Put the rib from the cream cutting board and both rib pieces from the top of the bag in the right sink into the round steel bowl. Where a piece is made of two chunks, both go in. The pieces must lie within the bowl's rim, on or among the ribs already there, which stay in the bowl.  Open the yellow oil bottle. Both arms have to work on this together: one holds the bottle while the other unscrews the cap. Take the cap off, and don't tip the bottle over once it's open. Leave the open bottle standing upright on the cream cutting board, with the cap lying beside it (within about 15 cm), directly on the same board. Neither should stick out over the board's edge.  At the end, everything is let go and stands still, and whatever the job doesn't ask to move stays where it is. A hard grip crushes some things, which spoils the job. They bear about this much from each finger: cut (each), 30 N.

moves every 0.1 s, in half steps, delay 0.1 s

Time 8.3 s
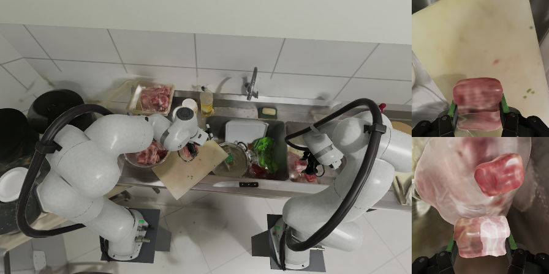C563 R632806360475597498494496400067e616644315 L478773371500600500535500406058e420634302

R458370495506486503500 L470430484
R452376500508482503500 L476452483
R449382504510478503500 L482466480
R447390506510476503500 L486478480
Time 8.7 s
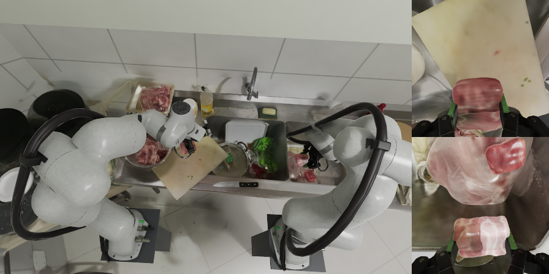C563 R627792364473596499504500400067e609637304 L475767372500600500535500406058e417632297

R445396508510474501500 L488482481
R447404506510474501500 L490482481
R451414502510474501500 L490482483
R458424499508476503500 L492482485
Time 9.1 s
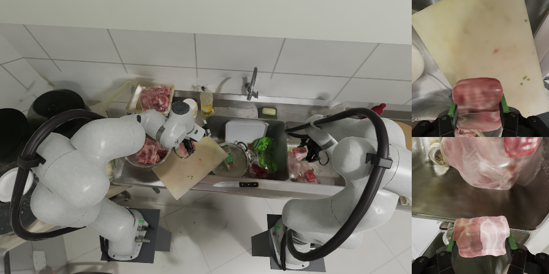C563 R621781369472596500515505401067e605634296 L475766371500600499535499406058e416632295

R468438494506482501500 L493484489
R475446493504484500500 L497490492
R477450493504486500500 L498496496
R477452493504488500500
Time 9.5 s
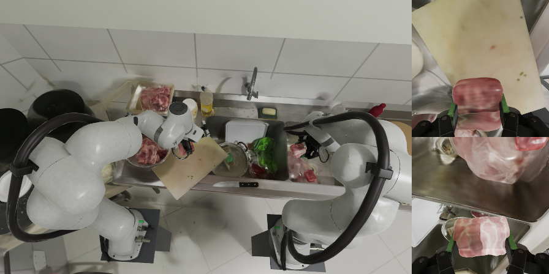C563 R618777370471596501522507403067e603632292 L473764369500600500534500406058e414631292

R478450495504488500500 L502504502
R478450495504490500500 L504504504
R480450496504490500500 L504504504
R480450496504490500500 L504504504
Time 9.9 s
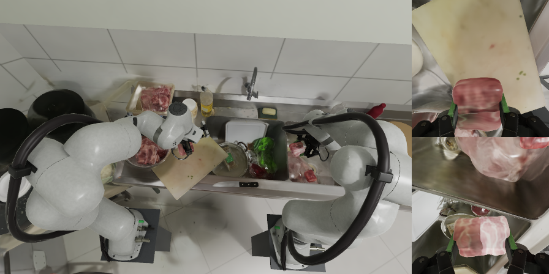C563 R616775372471596501525509404067e603632291 L473764369500600500534500406058e414631292

R483456492502490500500 L504504504
R485460490502492500500 L504504504
R487464486502494500500 L504504504
R489466487 L504504504
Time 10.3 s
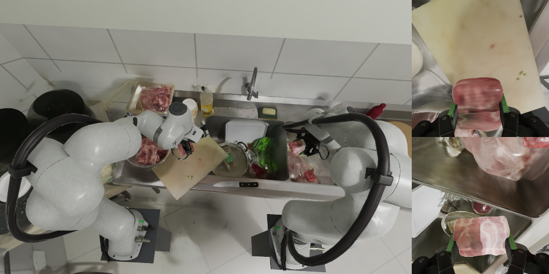C563 R616773372471596501527510404067e602632290 L473764369500600500534500406058e414631292

R489468487 L504504504
R489468487 L504504504
R491468489 L504504504
R495474491 L504504504
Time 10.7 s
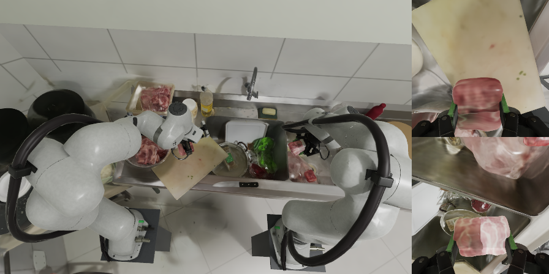C563 R615771372470595500529509405067e601632288 L473764369500600500534500406058e414631292

R499482492 L505504505
R501492490 L505502505
R501500492 L504502504
R500504496
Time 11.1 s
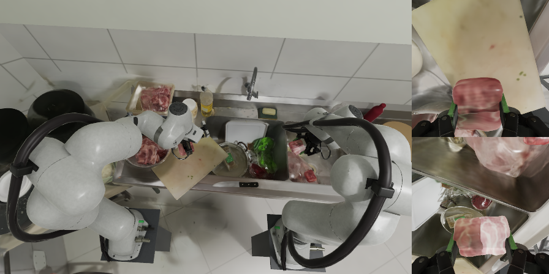C563 R614768370470595501530511405067e600631284 L474764369500600499534499406058e415631293

R502506502
R501504506
R503504506
R503504506
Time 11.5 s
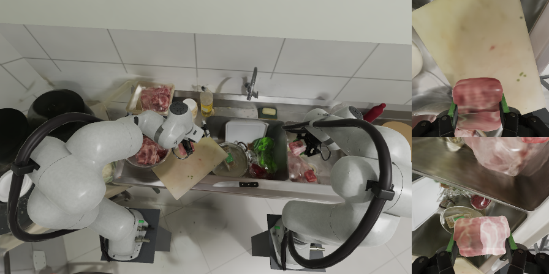C563 R614769370470595501529510405067e600631284 L474764369500600499534499406058e415631293

R503504506
R503504506
R503504506
R503504506
R503504506
R502504504
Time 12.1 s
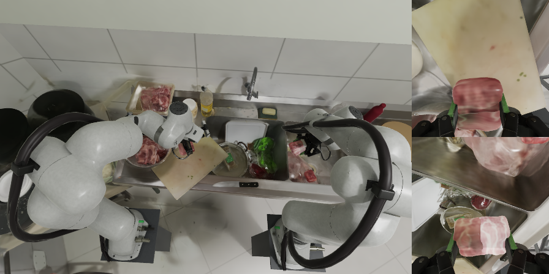C563 R614769370471596502529511405067e600631284 L474764369500600499534499406058e415631293

R502504504
R502504504
R502504504
R500504504
R500504504
R500502504
hold
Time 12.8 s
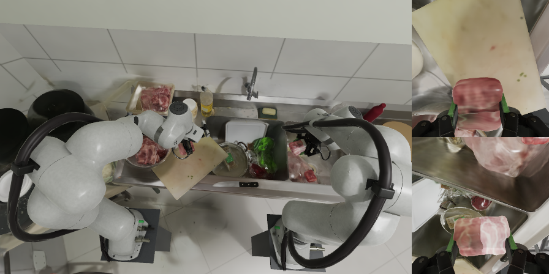C563 R614769371471596501529510405067e600631284 L474764370500600499534499406058e415631293

hold
hold
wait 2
R470498501502492500500 L471498503502504500500
R439498503504486498500 L443498507
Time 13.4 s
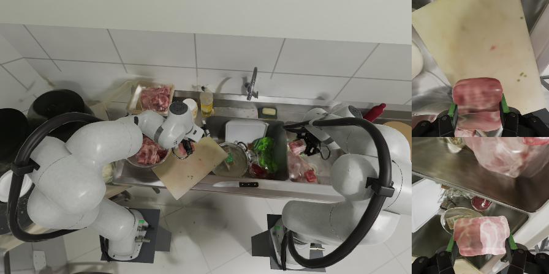C563 R614769371471596501530510405067e600631285 L474764370500600499534499406058e414631293

R425498503506482499500 L427496508502506500500
R411498504508480497500 L411494506
R403498499510480497500 L405488503502506500500
R400496496510480499500 L403484501502506500500
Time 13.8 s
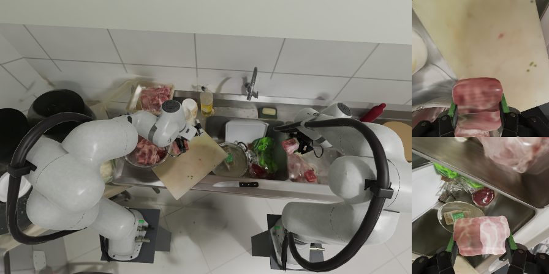C563 R603770374473596500541511409067e599631285 L463766373500600499531499405058e412631292

R398494494512480499500 L399484500502506500500
R398492492512480499500 L399484500502506500500
R400490492512482499500 L400484498502506500500
R400490490512480501500 L400486498504506500500
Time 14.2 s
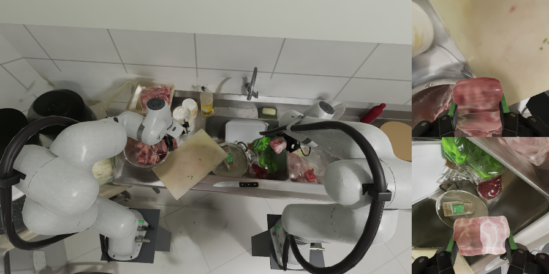C563 R587770375474597500552514416067e596631286 L449765375500600499528499404058e409630289

R402488491512480501500 L400486498504508500500
R404490491512480499500 L401486501504508502500
R406490491514480500500 L401486503504508502500
R406490493512480499500 L401486503504508502500
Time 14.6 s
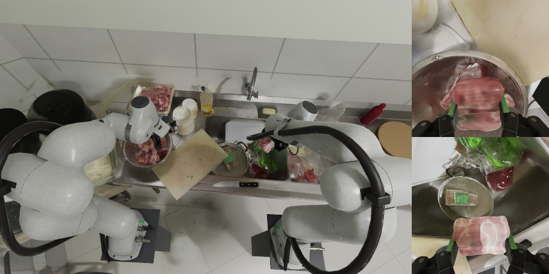C563 R572769376475597501562517423067e593631285 L435765377501600499525499403058e406630286

R406492493512482501500 L401486503504508502500
R406494497510482501500 L401490501502508502500
R405494501510482501500 L401492501502508504500
R405496505510480501500 L403494501502508504500
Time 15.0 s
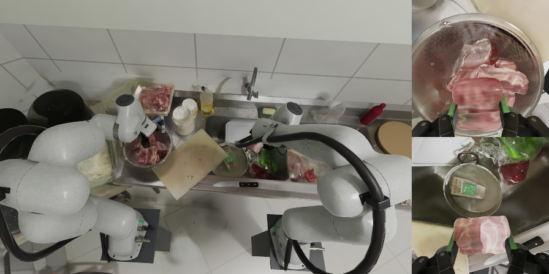C563 R558768376476597503571520432067e591631285 L421764379501600499521499402058e403630285

R402498511510480501500 L415510500502506504500
R402500513508480499500 L426526497502506502500
R404502515508480499500 L436540499502506502500
R406504515508478499500 L452560498502506504500
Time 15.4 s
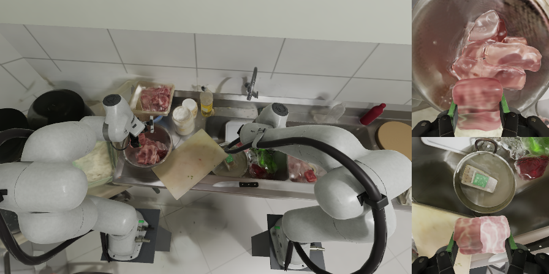C563 R543767376476597505578522442067e589632287 L409766380502600500519500402058e402630286

R405504517508478499500 L466574500
R407504517508478497500 L478582501
R405502517508478497500 L486578500
R405502517508478499500 L490570501
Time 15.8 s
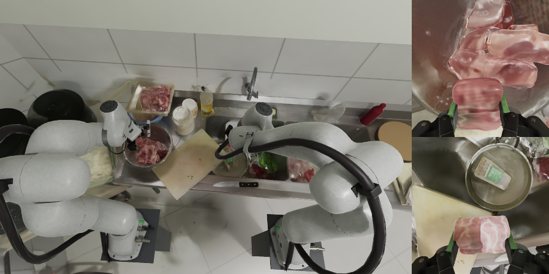C563 R529767378477597507585523453067e586633292 L405775380501600501517501402058e402631292

R403500517508478499500 L494548501498500502515
R403500517508478499500 L498528502498500502515
R403500519508478499500 L500488502498502500514
R401500519508478499500 L500456504
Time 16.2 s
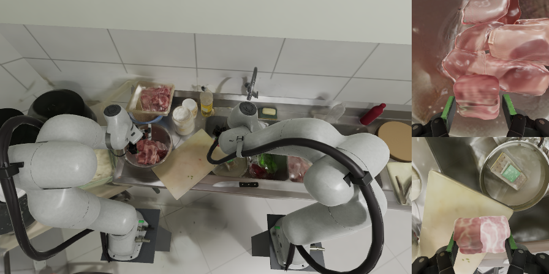C563 R515767379478597509590524464067e583635298 L404780379500600501517501401072e403632298

R401500519506478499500 L500432502498504500500
R401500519506478499500 L496408500498506500500
R401500521506478499500 L492394497498508500500
R405498521506478499500 L486390496498510502500
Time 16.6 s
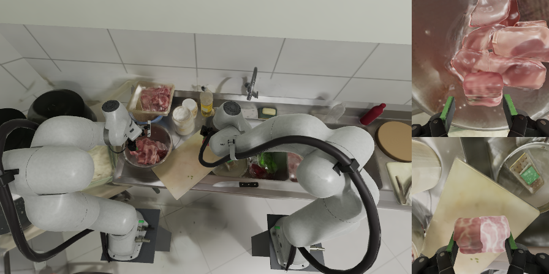C563 R500766381478597510594524477067e579638304 L405772382501600501515501401072e402631292

R407498521506478497500 L474392499498510502484
R407498521506476497500 L466396502498510502484
R409498522507478495500 L459402505498510504485
R409496524507478495500 L452408513498508504500
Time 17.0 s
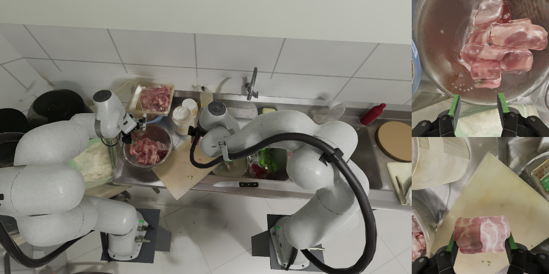C563 R485766383477596512596525490067e574642309 L402757384502600502510501401056e400630282

R409496524505478495500 L448412518496508504500
R409496524505478495500 L445416520496508504500
R408494526507478495500 L443418524495508505500
R406494527507476495500 L441420523495508505500
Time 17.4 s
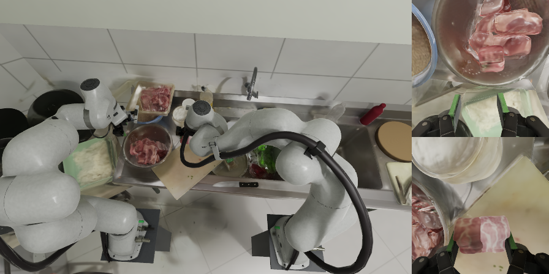C563 R470765384477596513597523502067e568647314 L396746388502600502506502400056e399630278

R408494528507476495500 L443420524495508505500
R406494527507476495500 L441422523495508505500
R406494529507474495500 L441422523495508505500
R406494531509474495500 L443426524495508505500
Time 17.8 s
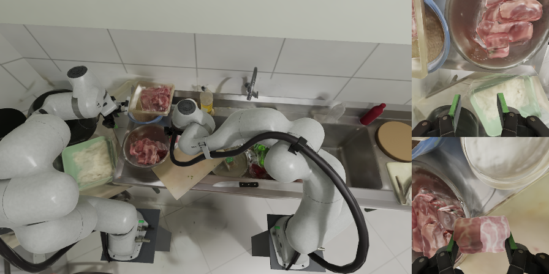C563 R456765386477596514597522513067e561654318 L389735393502600503502503400056e398630278

R406492531509474495500 L449438520493506505500
R406492531509474495500 L456450517493506505500
R406498533509474493500 L469470510493504505500
R403506535509474495500 L479488506491502507500
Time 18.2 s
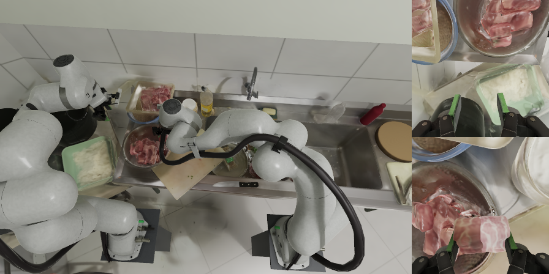C563 R442765388476596516595519525067e553662321 L383726396503600504499504400056e397630278

R409510536507476495500 L486500500491500507500
R419532537504480496500 L488504499491500507500
R427548540504482496500 L488504499491500507500
R443548538504486496500 L488502501491500507500
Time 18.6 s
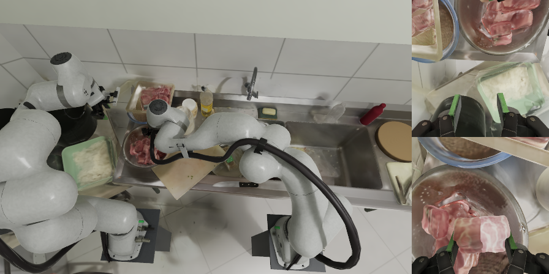C563 R430769390477596516592517535067e545674323 L383725396502600503498503400056e397630279

R457552537502490498500 L490502503493500505500
R468552535502494498500 L494500503496500504500
R478544532 L498500504
R484538530
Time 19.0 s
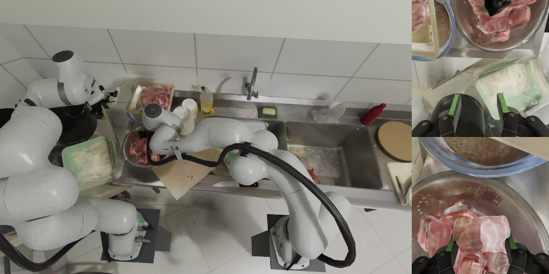C563 R424779393476596517591516537067e539685324 L382726396500600500498500400056e398630280

R489520523500496498515
R494510513500496498515
R499502508498496498513 L500498496
R501494508 L500500496
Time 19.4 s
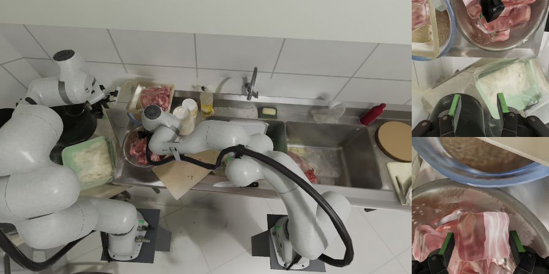C563 R422783394476596517591516538082e537690325 L381726397500600500498500400056e398630281

R505490511 L500500496
R505490511 L502500496
R505494509 L502500496
R504498504 L502500496
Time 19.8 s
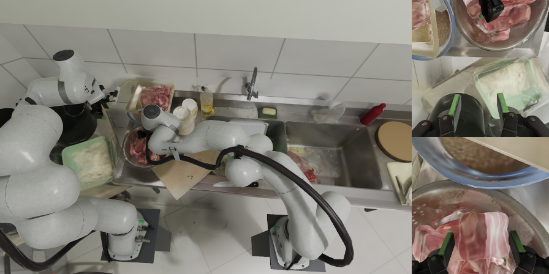C563 R423781395477596518591515539082e537691325 L381726397500600500498500400056e398630281

L502500496
R502504500 L502500496
L502500496
R507472493 L502500496
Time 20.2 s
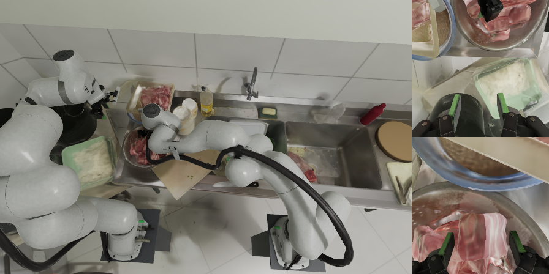C563 R423782396477596517591514539082e537691325 L381726397500600500498500400056e398630281

R512444487 L502500496
R516424482 L502500496
R521424478 L502500496
R529430473 L502498496
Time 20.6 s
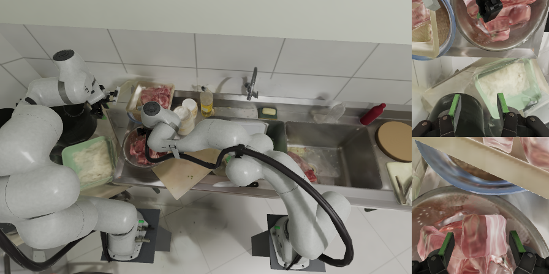C563 R422775397476595518591516539082e538689325 L381726397500600500498500400056e398630281

R534442470
R534452468
R534458468
R532464469
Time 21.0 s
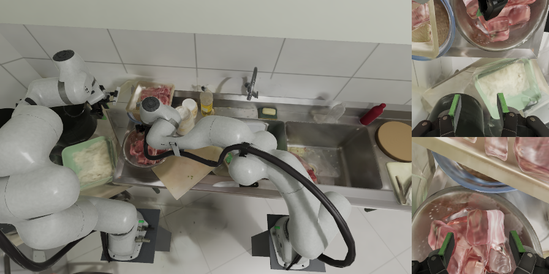C563 R423768396476595518591516539082e540683324 L382725396500600500498500400056e398630281

R532468469
R530472471
R530472471
R530472471
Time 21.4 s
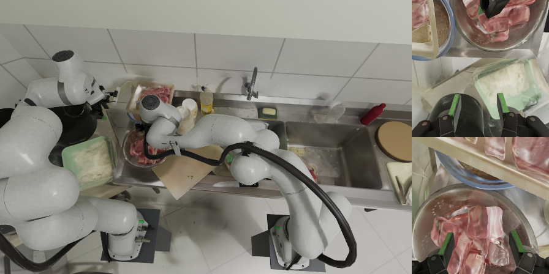C563 R424765395476595518591516539082e541680324 L382725396500600500498500400056e398630280

R529476473
R527480475
R527486475
R525488477
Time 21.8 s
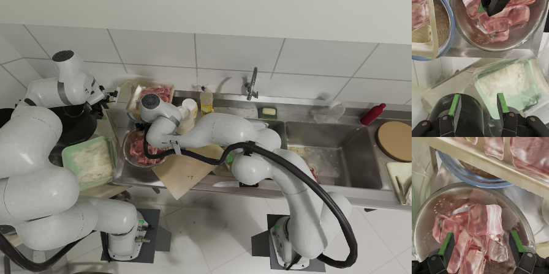C563 R425763395476595518591515539082e542679323 L382725396500600500498500400056e398630280

R523490476
R523490476
R523492476
R521500476
